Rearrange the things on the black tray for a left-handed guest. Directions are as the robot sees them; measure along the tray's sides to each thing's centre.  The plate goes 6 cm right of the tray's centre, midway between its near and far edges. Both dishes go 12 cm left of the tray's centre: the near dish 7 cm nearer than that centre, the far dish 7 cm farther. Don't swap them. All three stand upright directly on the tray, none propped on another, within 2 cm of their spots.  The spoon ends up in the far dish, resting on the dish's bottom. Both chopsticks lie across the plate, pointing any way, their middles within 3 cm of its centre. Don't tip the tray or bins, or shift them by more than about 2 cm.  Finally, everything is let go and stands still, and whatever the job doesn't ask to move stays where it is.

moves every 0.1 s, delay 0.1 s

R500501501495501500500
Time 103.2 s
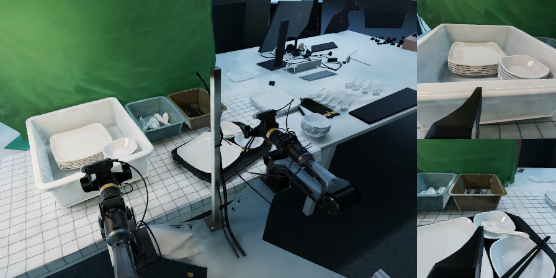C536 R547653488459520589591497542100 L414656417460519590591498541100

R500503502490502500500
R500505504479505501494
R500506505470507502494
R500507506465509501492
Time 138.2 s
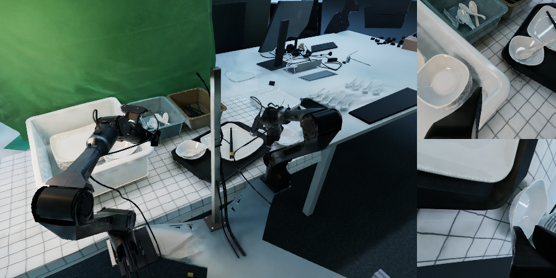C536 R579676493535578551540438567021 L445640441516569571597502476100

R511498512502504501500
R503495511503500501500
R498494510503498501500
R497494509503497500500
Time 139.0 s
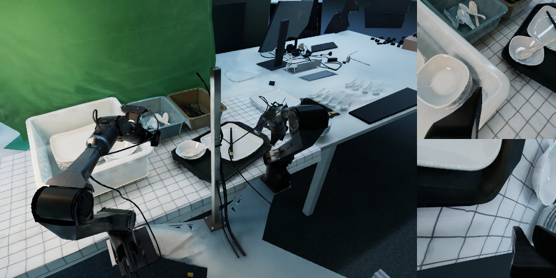C536 R584676495538578549545438564021 L445640441516569571597502476100

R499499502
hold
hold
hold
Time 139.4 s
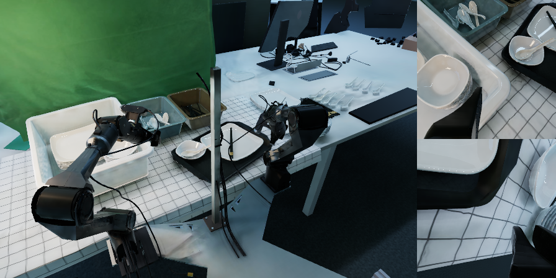C536 R583675496537578550543437565021 L445640441516569571597502476100

hold
R500500506500502501500
R499501512499503501500
R497501530498507503500
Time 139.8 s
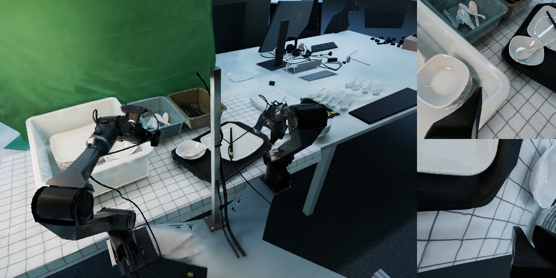C536 R583676497537579549545438565021 L445640441516569571597502476100

R496501544496510504500
R496500555496512505500
R496502557495513506500
R497502543496511505500
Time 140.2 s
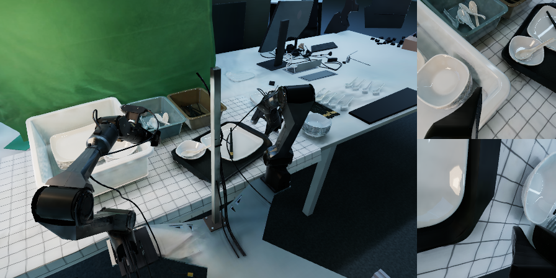C536 R581676513538583541554444563021 L445640441516569571597502476100

R499502528496509504500
R501502510497505501500
R502502501497503500500
R503501497
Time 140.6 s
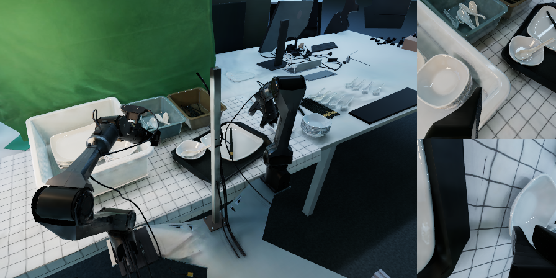C536 R580677523537586536562449559021 L445640441516569571597502476100

R502500497
R502500497
R502500497
R502500498
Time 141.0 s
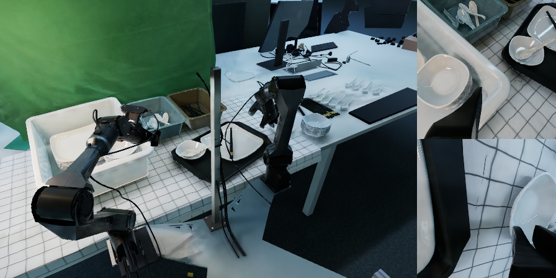C536 R580677523537586534563449559021 L445640441516569571597502476100

R501500498
hold
hold
hold
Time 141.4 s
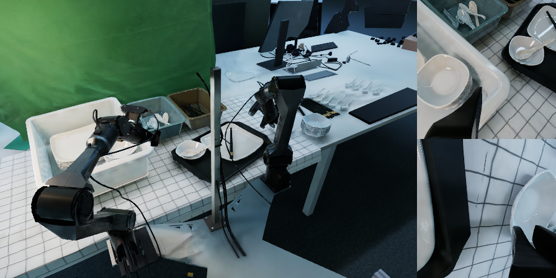C536 R581677522538586534563449559021 L445640441516569571597502476100

hold
R501509504500503500500
R503519508499506499500
R506528512499507499500
R507531515500507499500
R507527516502504500500
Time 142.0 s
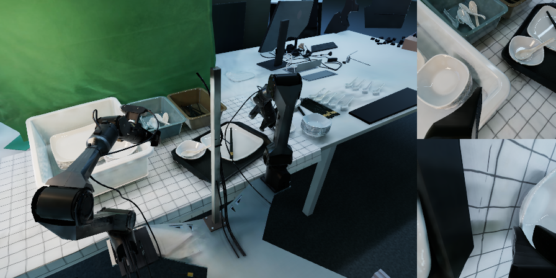C536 R582684523541587528566450557021 L445640441516569571597502476100

R508522514503502501500
R505512510
R502505507
R500502504501499500478
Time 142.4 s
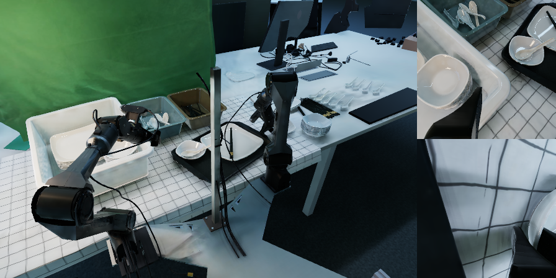C536 R585691527542586528567450554021 L445640441516569571597502476100

R500501503501499500478
R500501502501499500492
R496508498
R496508498
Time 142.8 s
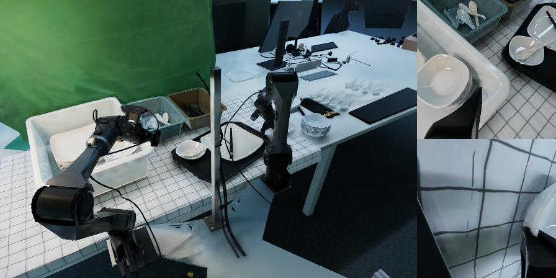C536 R586689528544585529567447553004 L445640441516569571597502476100

R496508497
R497499497
R497489497
R498482497
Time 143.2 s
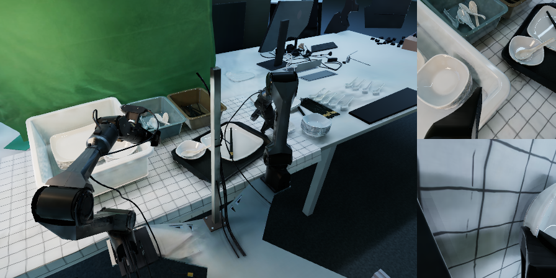C536 R586689528543585530566448553004 L445640441516569571597502476100

R499475497
R500480497
R502484499
R503486501
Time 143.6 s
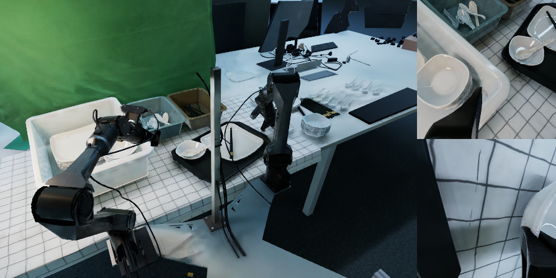C536 R584686527540587528566451557002 L445640441516569571597502476100

R503487502
R503487502502502499498
R503487502502503499498
R502489503
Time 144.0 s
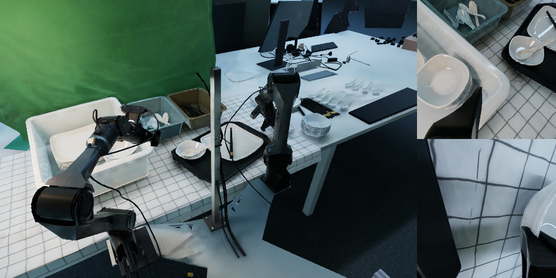C536 R585685527541587528567451556002 L445640441516569571597502476100

R501492503
R500496502
hold
hold
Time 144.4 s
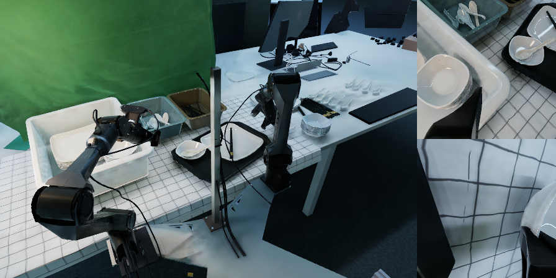C536 R585683527542586528567450554002 L445640441516569571597502476100

hold
R500489500
R500479500
R485473486501490500498
R470472471501481499498
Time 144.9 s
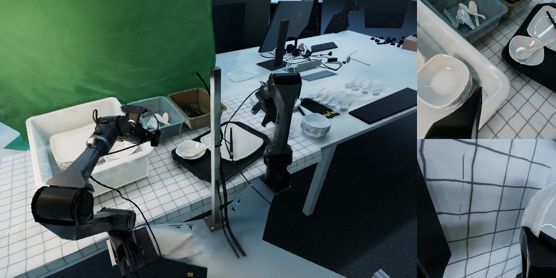C536 R585678527542586529567449554002 L445640441516569571597502476100

R455485455502472498498
R448498445501468498498
R445506441501466498498
R445506443502465497498
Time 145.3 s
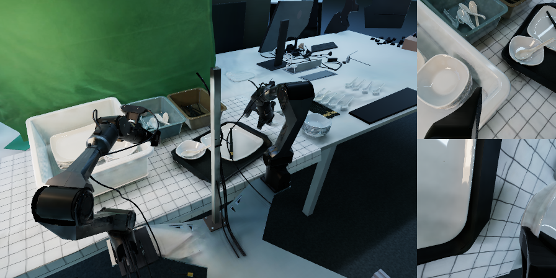C536 R570672513531584544548446569002 L445640441516569571597502476100

R449505447503465497498
R454505449503466497498
R461505451502466497498
R465505453502465497498
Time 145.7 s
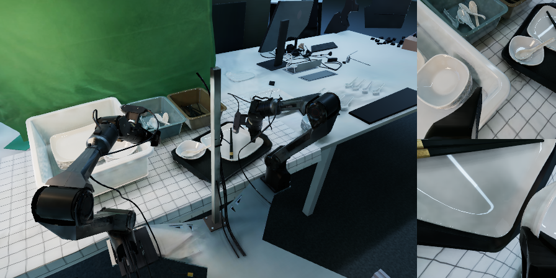C536 R551672495510582556514443581002 L445640441516569571597502476100

R470505456502465498498
R474504458502464498498
R477504461501464498498
R479504463501464498498
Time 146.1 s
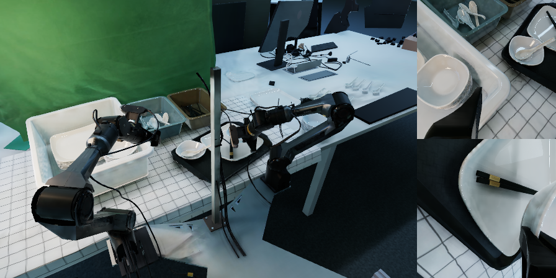C536 R539672480485581557479441578002 L445640441516569571597502476100

R480504463501463498498
R481505463501462497498
R481506464502463497498
R481506464502463497498
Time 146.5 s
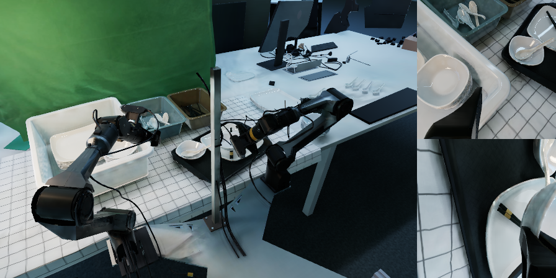C536 R531672467462580546449440562002 L445640441516569571597502476100

R480510466501465497498
R479513468500466497498
R481524476499472496498
R483533484498477494498
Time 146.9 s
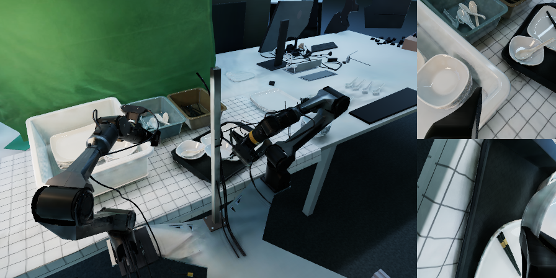C536 R524674456448581528427441536002 L445640441516569571597502476100

R488536490498484494514
R491533493498489496508
R496528495499494498516
R499526497499497498510
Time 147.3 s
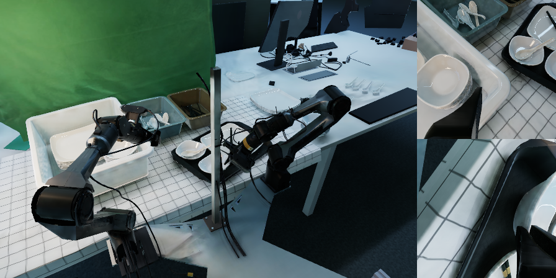C536 R521683454449584520421446527014 L445640441516569571597502476100

R501518498500499499505
R502511499
R503508499
R504508498
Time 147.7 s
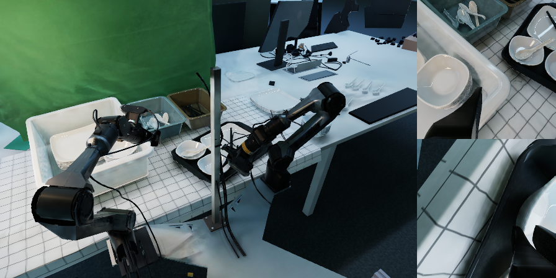C536 R520686455448583520421445526021 L445640441516569571597502476100

R504508497499499498500
R504507497499499497500
R503506498
R502504499
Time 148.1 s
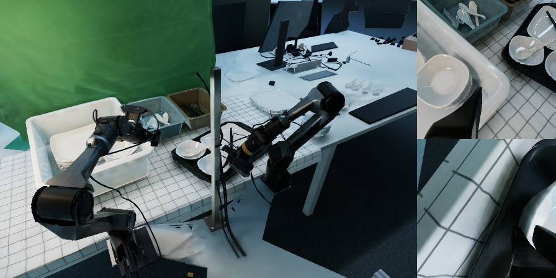C536 R520688454449584520420446526021 L445640441516569571597502476100

R502502499
hold
hold
hold
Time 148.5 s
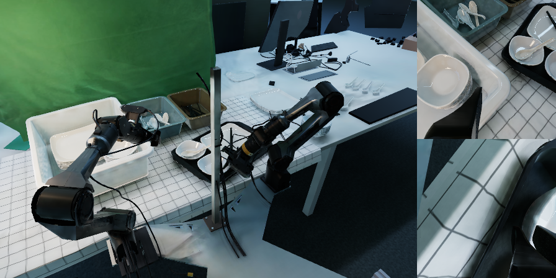C536 R521688454450584519419447525021 L445640441516569571597502476100

hold
R504493499
R508486498
R511466501500502500500
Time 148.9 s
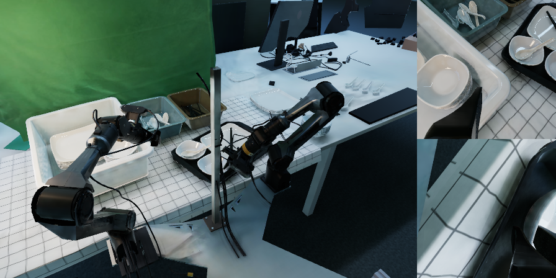C536 R522688453451585519419447525021 L445640441516569571597502476100

R511448504500503501500
R509434507500505502500
R508428510500506501500
R506441510500505501500
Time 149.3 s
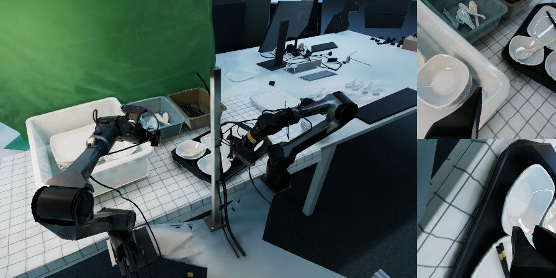C536 R525672455450584521421446529021 L445640441516569571597502476100

R505455508500504501500
R503475504
R502487503
R501493502
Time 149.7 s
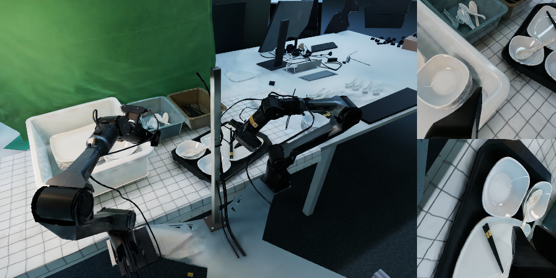C536 R526659457451584523422446532021 L445640441516569571597502476100

R500493501
R499493501
R499493501
R499495501
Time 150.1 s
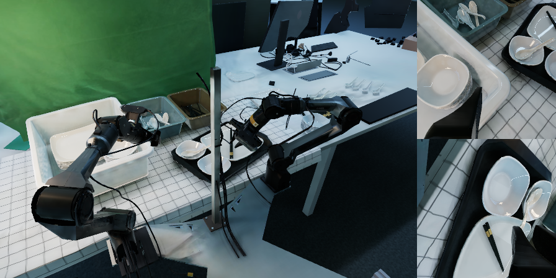C536 R526659457451584523422446532021 L445640441516569571597502476100

R500497501
hold
hold
hold
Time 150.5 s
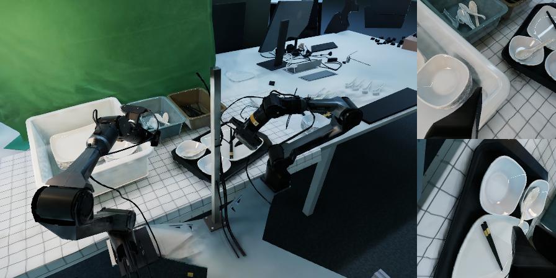C536 R526658457450584523423445532021 L445640441516569571597502476100

hold
hold
hold
hold
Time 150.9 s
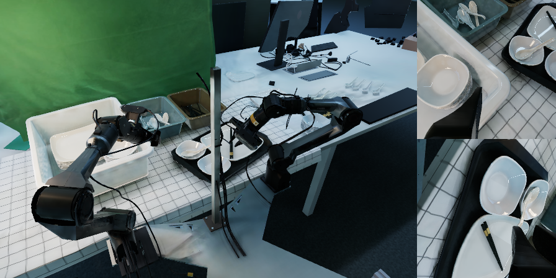C536 R526658457450584523423445532021 L445640441516569571597502476100

hold
hold
hold
hold
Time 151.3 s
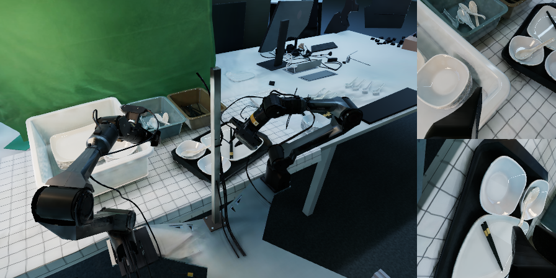C536 R526658457450584523423445532021 L445640441516569571597502476100

hold
hold
hold
hold
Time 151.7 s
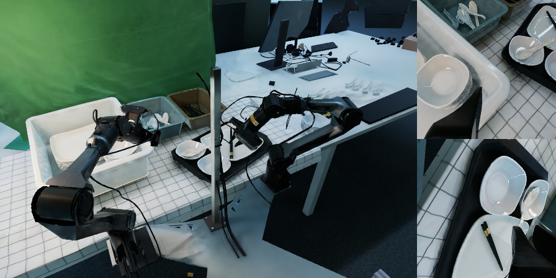C536 R526658457450584523423445532021 L445640441516569571597502476100

done
